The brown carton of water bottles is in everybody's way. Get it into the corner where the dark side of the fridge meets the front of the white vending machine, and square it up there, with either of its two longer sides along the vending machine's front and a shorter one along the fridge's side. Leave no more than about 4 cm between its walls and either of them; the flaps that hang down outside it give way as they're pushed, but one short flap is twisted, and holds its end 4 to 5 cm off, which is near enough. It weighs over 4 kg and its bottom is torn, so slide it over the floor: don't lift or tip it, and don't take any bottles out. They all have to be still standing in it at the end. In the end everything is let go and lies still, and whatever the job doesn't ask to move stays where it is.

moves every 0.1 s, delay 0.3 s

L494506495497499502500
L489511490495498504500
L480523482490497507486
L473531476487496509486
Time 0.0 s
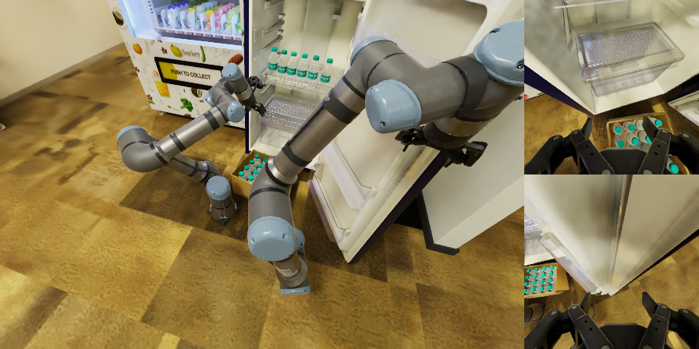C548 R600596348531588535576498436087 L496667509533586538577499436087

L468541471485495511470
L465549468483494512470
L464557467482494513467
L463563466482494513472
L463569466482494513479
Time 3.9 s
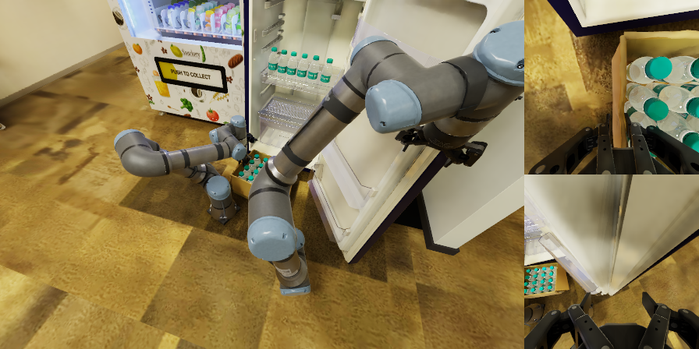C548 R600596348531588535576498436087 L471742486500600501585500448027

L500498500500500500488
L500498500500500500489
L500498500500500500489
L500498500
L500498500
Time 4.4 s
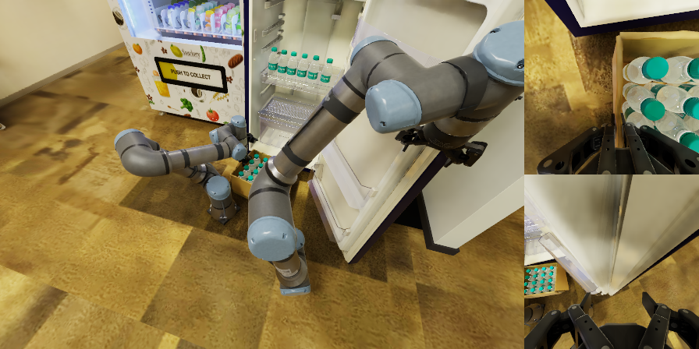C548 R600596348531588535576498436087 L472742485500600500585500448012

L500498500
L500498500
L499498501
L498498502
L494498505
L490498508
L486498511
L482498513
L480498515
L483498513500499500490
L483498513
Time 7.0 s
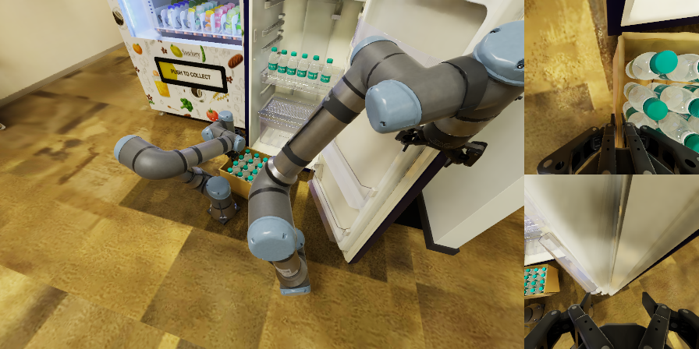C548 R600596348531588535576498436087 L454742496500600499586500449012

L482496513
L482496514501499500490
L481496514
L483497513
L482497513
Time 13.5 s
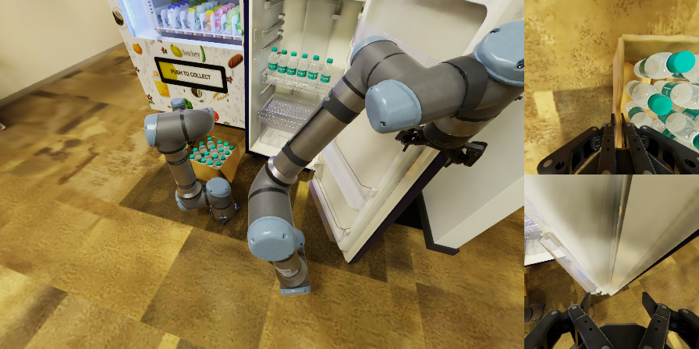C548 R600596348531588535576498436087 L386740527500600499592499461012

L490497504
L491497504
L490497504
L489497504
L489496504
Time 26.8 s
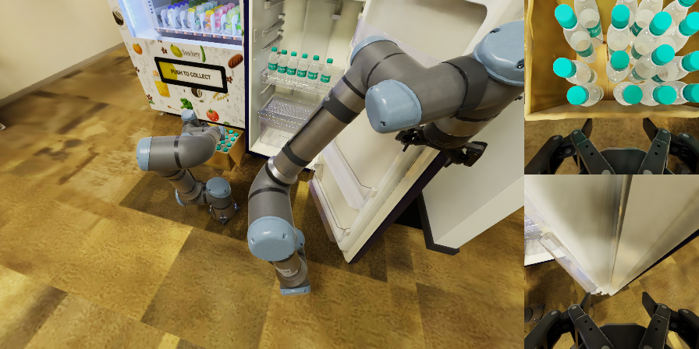C548 R600596348531588535576498436087 L412741514507598517593499464087

L519486550503499499500
L519486552504499499500
L518486550503499499500
L520486554503499499500
L517486547504500499500
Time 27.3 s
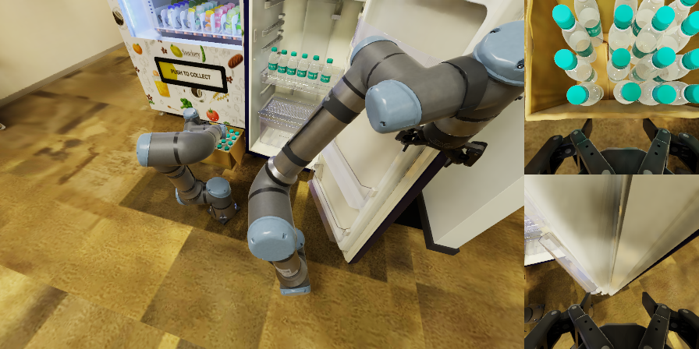C548 R600596348531588535576498436087 L414741517507598516594499465087

L512490531
L510491528
L510491527
L510490528
L510489528
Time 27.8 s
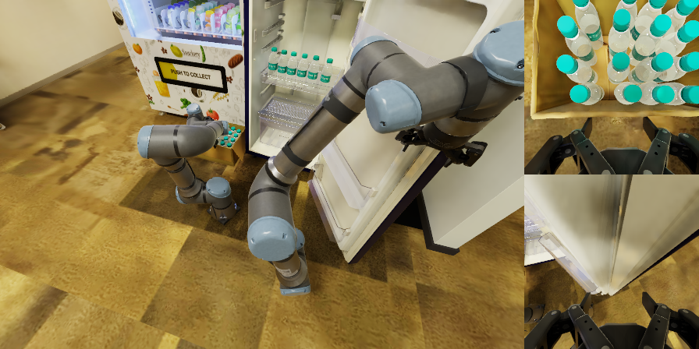C548 R600596348531588535576498436087 L417739526507598517594499466088

L511489530
L511488530
L511488531
L510488528
L506491518
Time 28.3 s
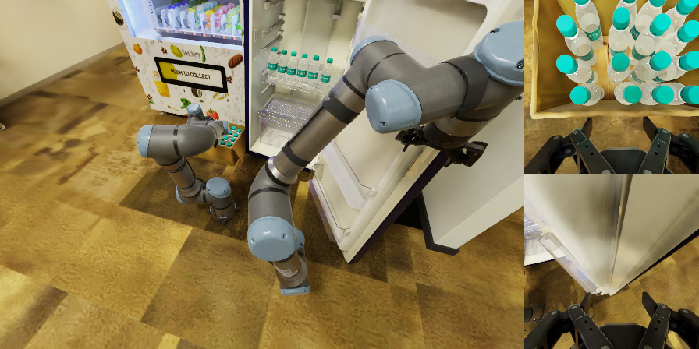C548 R600596348531588535576498436087 L417739527507598517594499466088

L506491518
L506491515
L505491515
L506491516
L506491516
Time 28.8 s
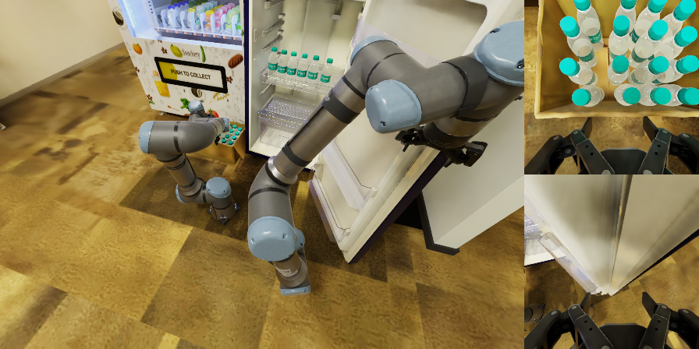C548 R600596348531588535576498436087 L419738531507598518594500465088

L505491515
L505490516
L505490515
L503493510
L503492510
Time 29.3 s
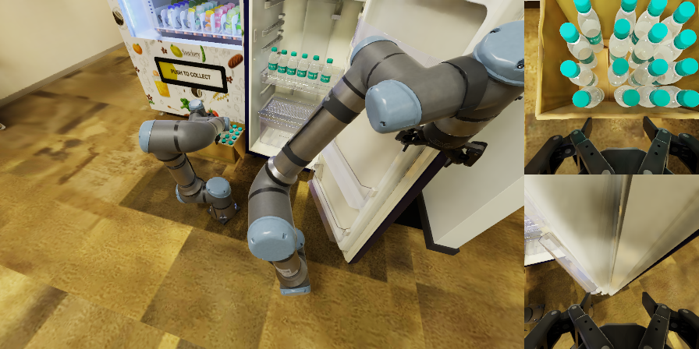C548 R600596348531588535576498436087 L420736533507598518594500465088

L503494508
L502495505
L501495503
L501496502
L500500500
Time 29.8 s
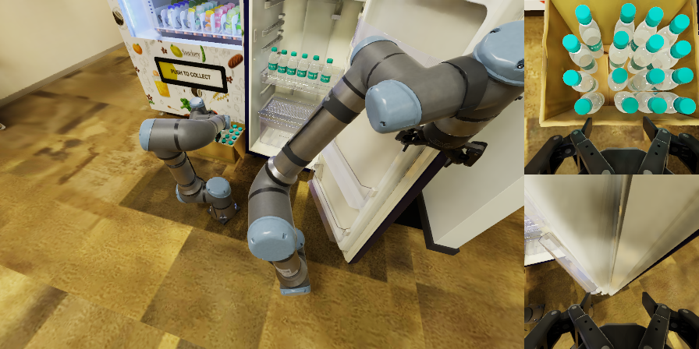C548 R600596348531588535576498436087 L421735536507598519594500465087

hold
hold
hold
hold
hold
hold
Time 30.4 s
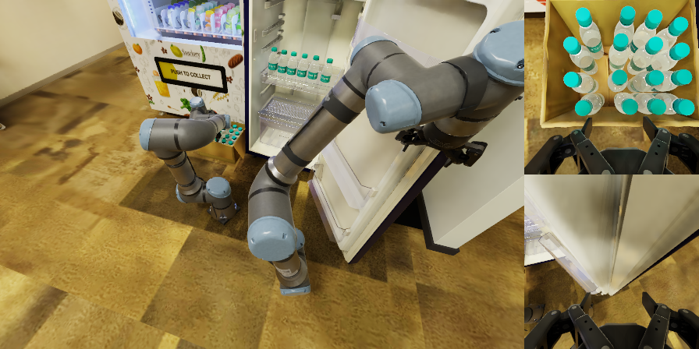C548 R600596348531588535576498436087 L421734536508598519594500465087

hold
L501496492
L503494483
L505495473
L507497465
L507509468
L506520473
L504532483
L502540491
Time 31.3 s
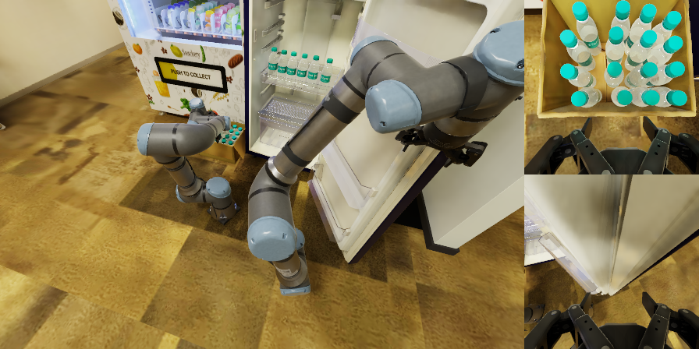C548 R600596348531588535576498436087 L422734531508598519594499465087

L501539497
L500536500
L500526501
L500516501
L500509501
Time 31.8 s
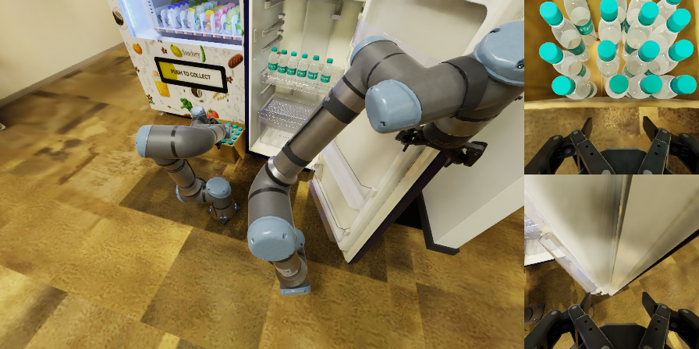C548 R600596348531588535576498436087 L423743526508598519594499465087

L500504501
L500502500
hold
hold
L501500503
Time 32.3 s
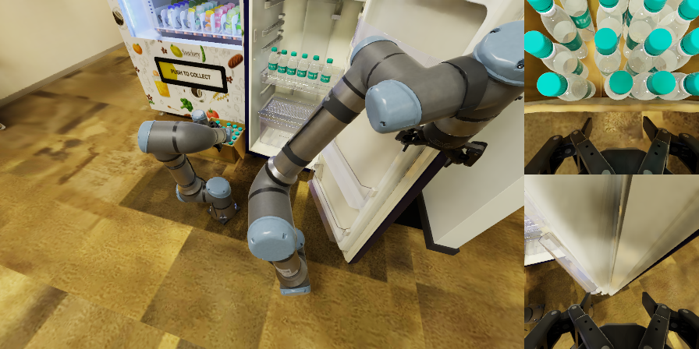C548 R600596348531588535576498436087 L423748526508598519594499465087

L502499505
L503497507
L504495509
L504493510
L504492510
L504492510
L504491510
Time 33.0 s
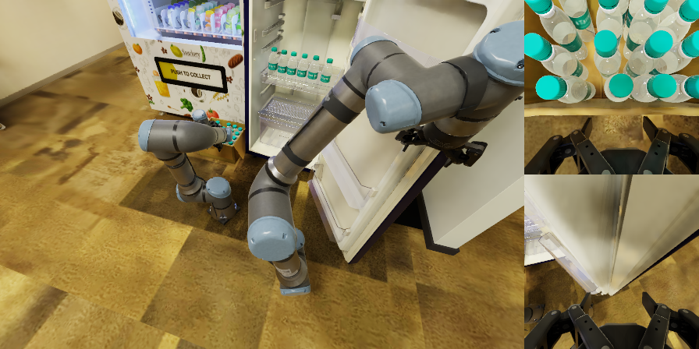C548 R600596348531588535576498436087 L423748527508598519594500465087

L504492510
L504493510
L504494511
L505493512
L505493512
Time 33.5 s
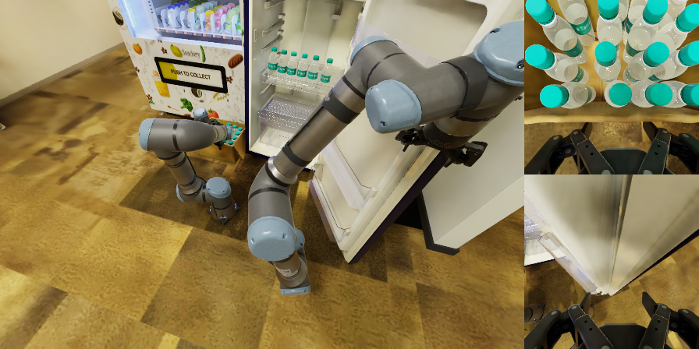C548 R600596348531588535576498436087 L424746529507598519594500465087

L505494512
L505495513
L506495513
L507495515501499500500
L507494516
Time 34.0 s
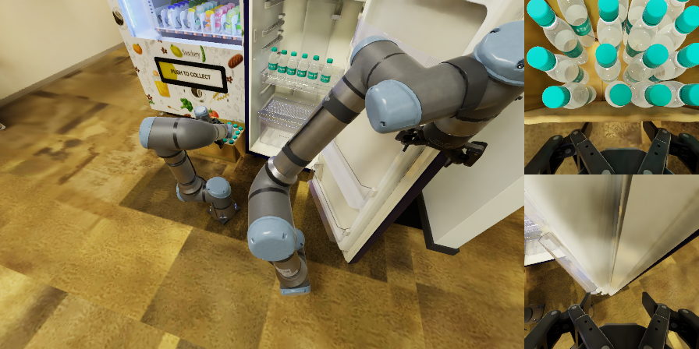C548 R600596348531588535576498436087 L425745531507598518594500465087

L507493515
L506494513
L507493515
L508492516
L508492515
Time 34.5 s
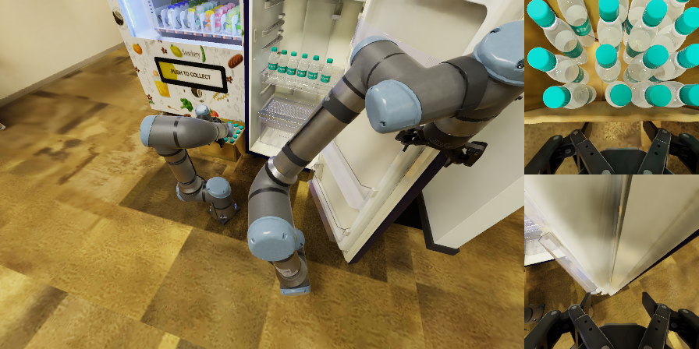C548 R600596348531588535576498436087 L426745533507598518594500466088

L510492517
L510492518
L509494515
L508494512
L509494513
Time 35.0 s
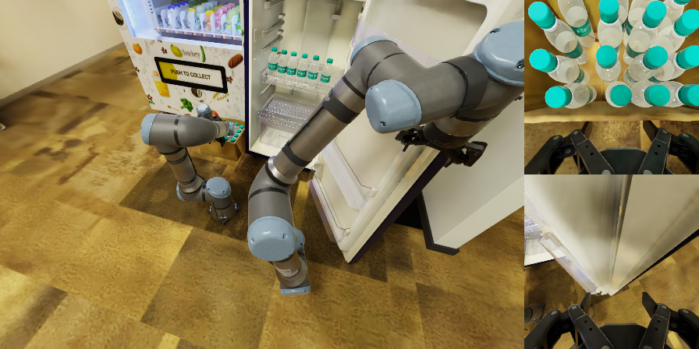C548 R600596348531588535576498436087 L427744535507598518594500466087

L509493513
L507494511
L507495510
L506494509
L506494510
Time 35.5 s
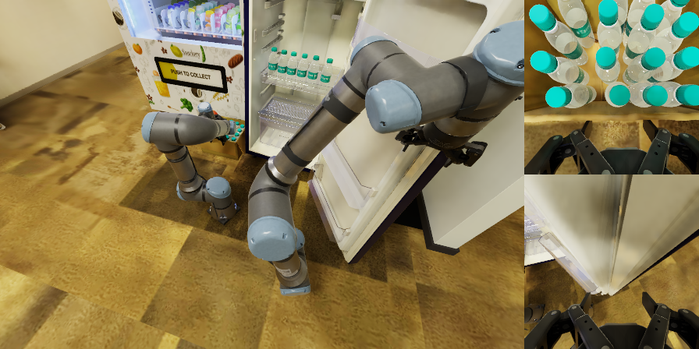C548 R600596348531588535576498436087 L429744538507598518594500466088

L506494509
L506493510
L507493511
L507492511
L507493510
L506495508
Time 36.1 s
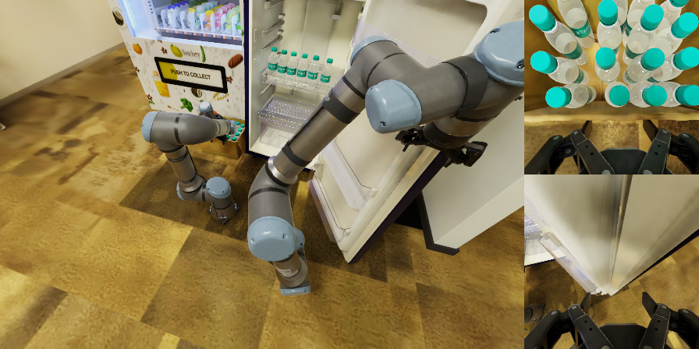C548 R600596348531588535576498436087 L429743539506598518594500466087

L505495507
L505496507
L505496507
L505495507
L505495507
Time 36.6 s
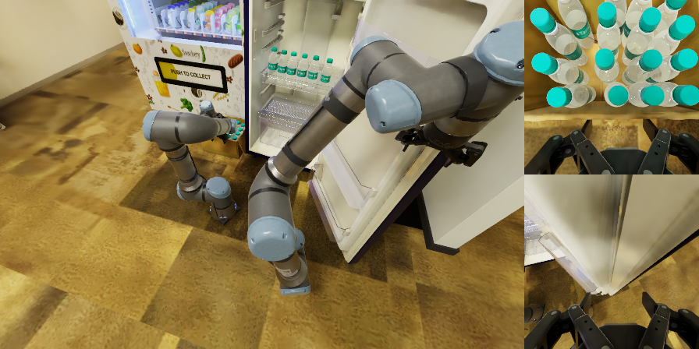C548 R600596348531588535576498436087 L430743541507598518594500466087

L504495506
L504495505
L503494505
L503494504
L500500500500500500500
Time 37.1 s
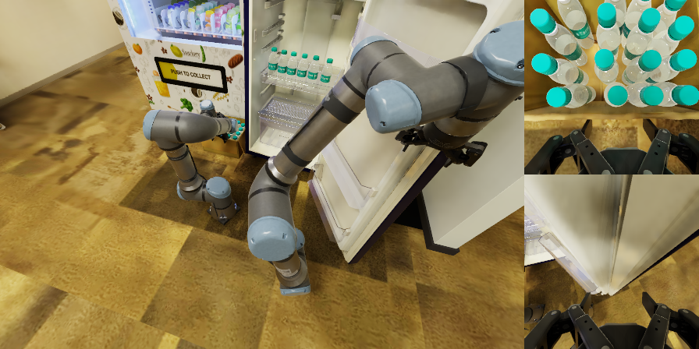C548 R600596348531588535576498436087 L431742542507598518594500466087

hold
L499500499
L499501498
L499500498
L499500497
L499499497
L499499498
L499499499
hold
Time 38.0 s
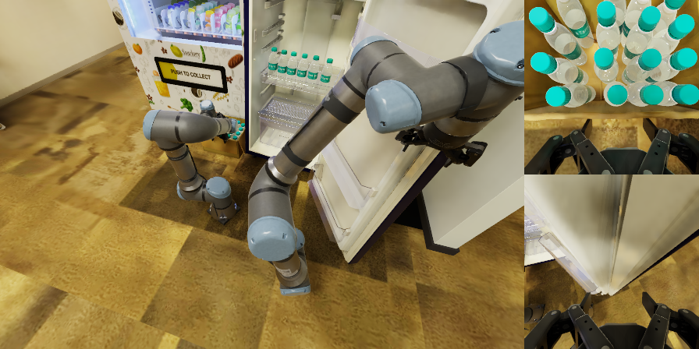C548 R600596348531588535576498436087 L431743541507598518594500466087

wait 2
L497490495
L495481490502500499500
L485465492502507499500
L476452496501514499500
L457449512501531500500
L442449526501546500500
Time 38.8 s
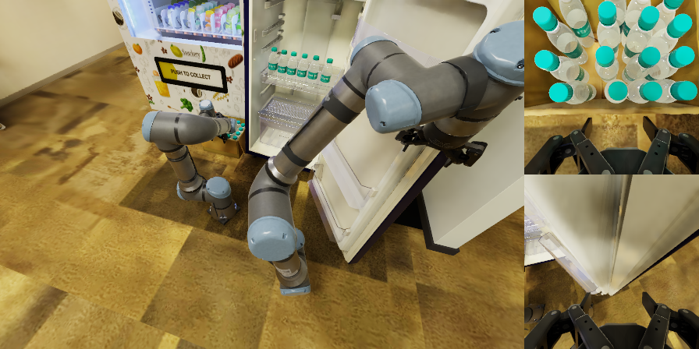C548 R600596348531588535576498436087 L430741540507598519594500466087

L428460546501562500500
L419471562500573500500
L418486575500582500500
L417499586500588499500
L425514588500590499500
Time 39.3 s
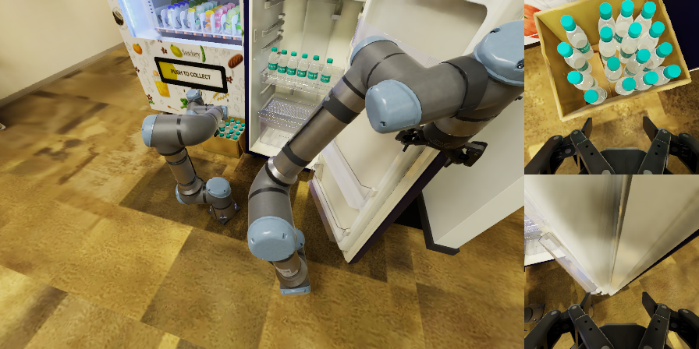C548 R600596348531588535576498436087 L417727544513598516577500436087

L432527589500591499500
L449543577500579499500
L464556565500567498500
L480562546500549499500
L493561529500531499500
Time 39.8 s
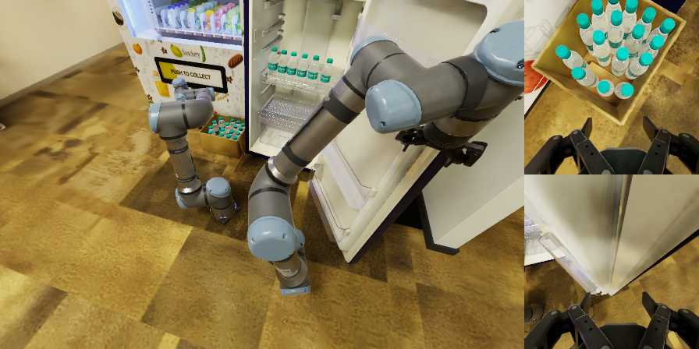C548 R600596348531588535576498436087 L399726564519598503516500401087

L500551515500516499500
L504540508500508500500
L505527504500504500500
L504518501
L503510501
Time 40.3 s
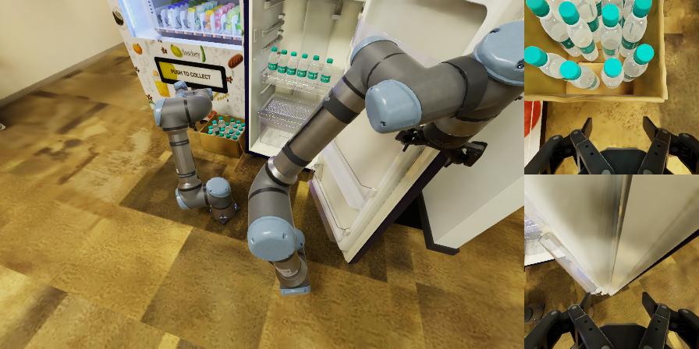C548 R600596348531588535576498436087 L392742578520598494468500405087

L502506500
L501504501
L501503501
L501503501
hold
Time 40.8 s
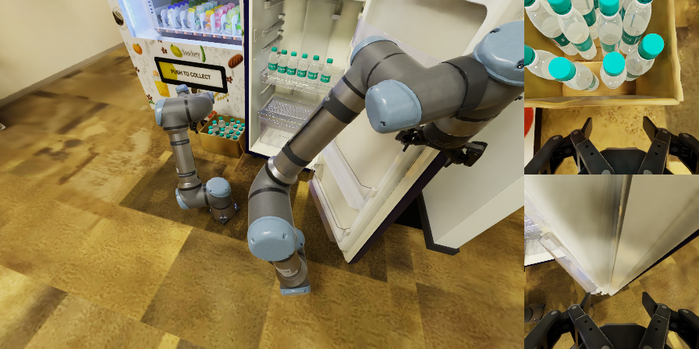C548 R600596348531588535576498436087 L393746578520598493466500406087

hold
hold
hold
hold
hold
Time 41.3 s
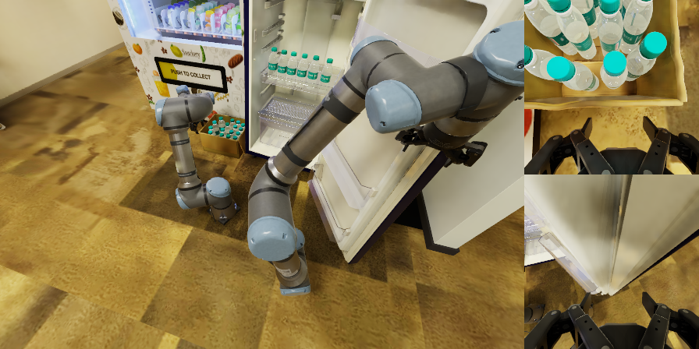C548 R600596348531588535576498436087 L393747578519598493465500406087

L503499499
L506499497
L506499497
L507498497
L508498497
L508498497
L509497497
L507497498
L507497498
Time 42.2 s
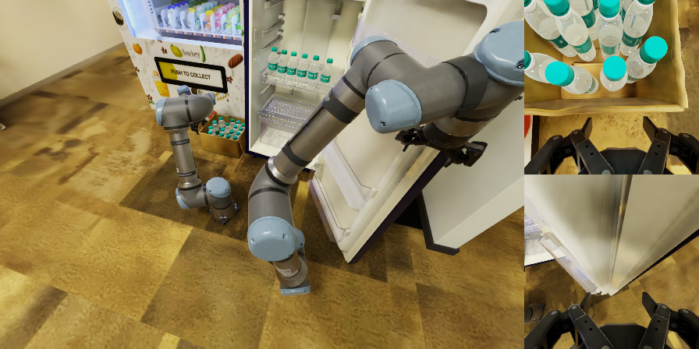C548 R600596348531588535576498436087 L395748578519598493465500406087

L506497498
L505498499
L505498499
L505498499
L506498499
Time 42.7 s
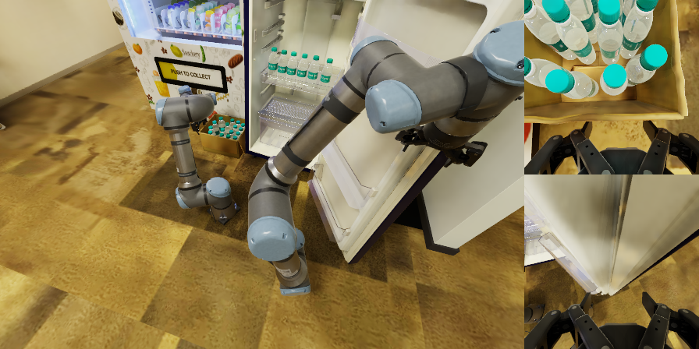C548 R600596348531588535576498436087 L397747577519598493465500406087

L507498498
L508498498
L508498498
L507498498
L507498498
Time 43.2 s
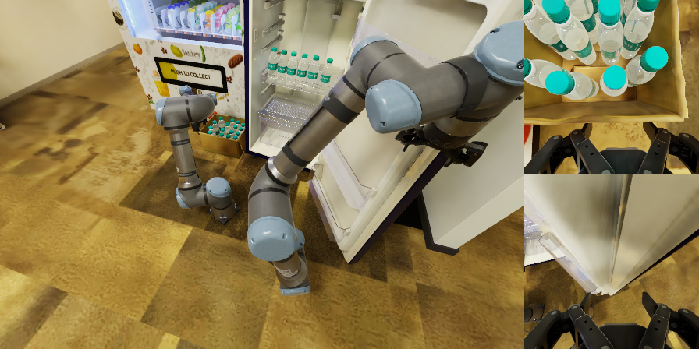C548 R600596348531588535576498436087 L398747577519598493466500406087

L507499498
L508499498
L507499499
L507499499
L508499498
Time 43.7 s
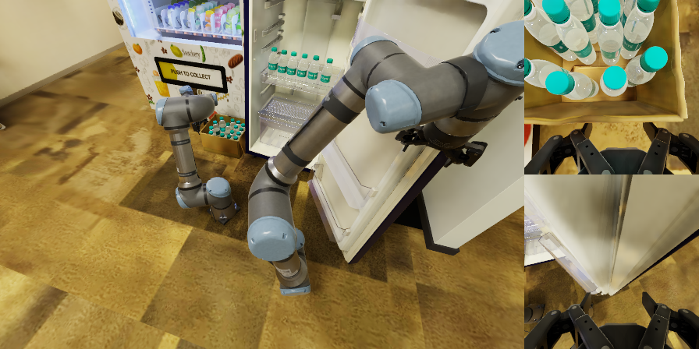C548 R600596348531588535576498436087 L399747576519598493466500406087

L508499498
L508499498
L509499498
L500500500500500500500
hold
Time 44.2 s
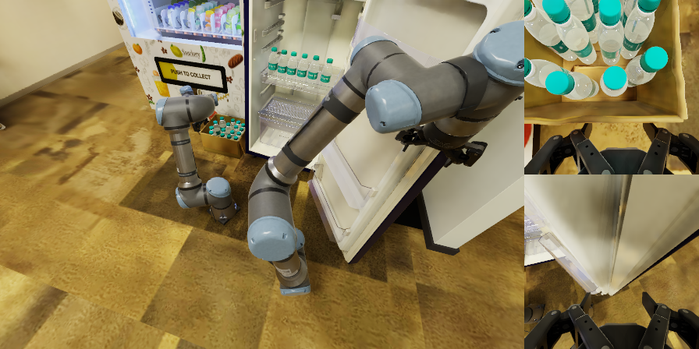C548 R600596348531588535576498436087 L399747576519598494466500406088

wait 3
L495498502
L490496503
L485481504
L480466505
L480446502
L480431499
L482419495
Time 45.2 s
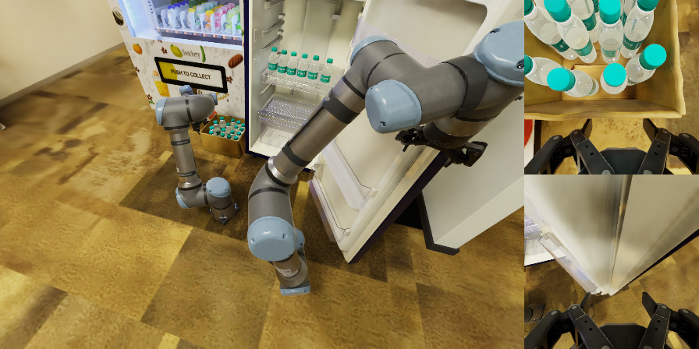C548 R600596348531588535576498436087 L398746577519598493466500406087

L484413492
L488419491
L490426490
L493443492
L495458494
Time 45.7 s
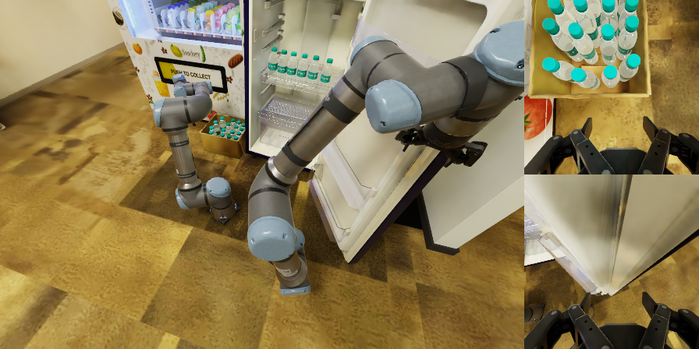C548 R600596348531588535576498436087 L392727577519598493466500406087

L497473496
L498483497
L499490498
L499493499
L499495499
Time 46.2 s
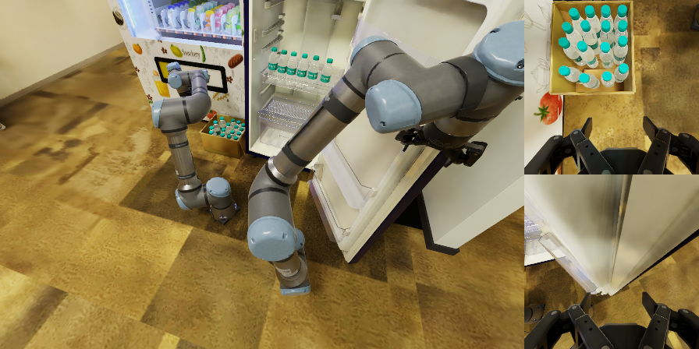C548 R600596348531588535576498436087 L390711575519598493466500406087

L499496500
L499497500
L499498500
hold
hold
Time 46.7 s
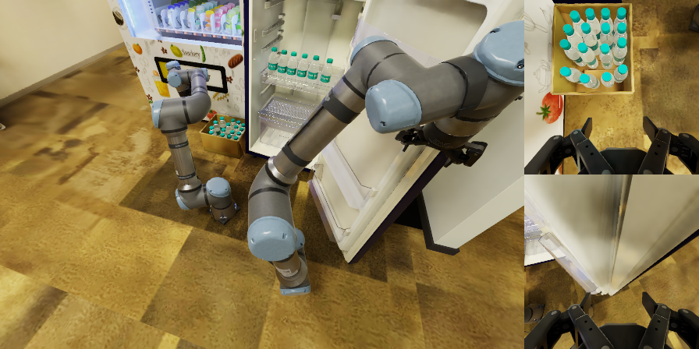C548 R600596348531588535576498436087 L390709574519598493466500406087

hold
hold
hold
hold
hold
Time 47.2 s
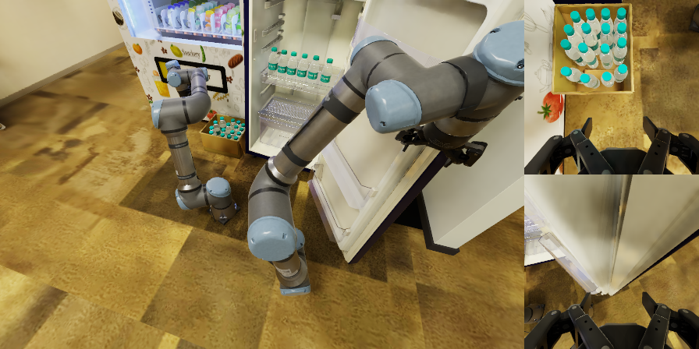C548 R600596348531588535576498436087 L390709574519598494466500406087

hold
hold
hold
hold
hold
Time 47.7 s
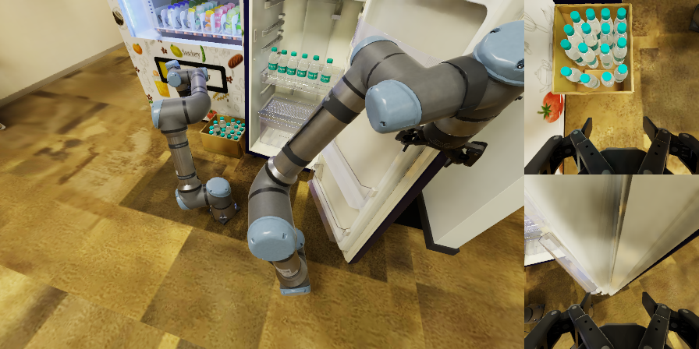C548 R600596348531588535576498436087 L390709574519598494466500406087

hold
hold
hold
hold
hold
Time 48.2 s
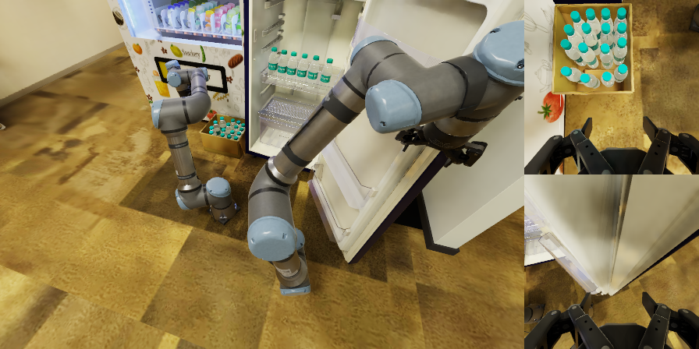C548 R600596348531588535576498436087 L390709574519598494466500406087

done
